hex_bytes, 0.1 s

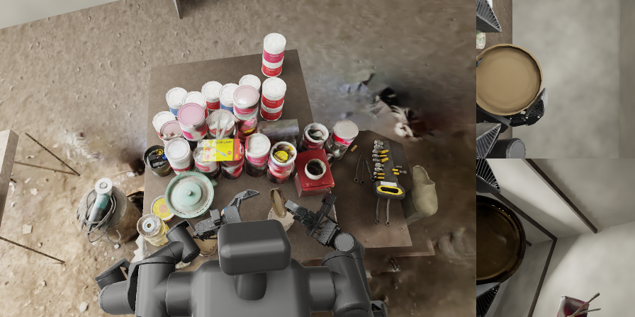R 111 1099 364, -79 -48 39, -30 85 44, 105. L 87 1112 340, 94 -17 31, 31 0 -95, 107. Camera 1443, -2 90 43, 100 2 0

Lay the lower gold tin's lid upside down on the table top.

80080080080080080036780480B874800800800000
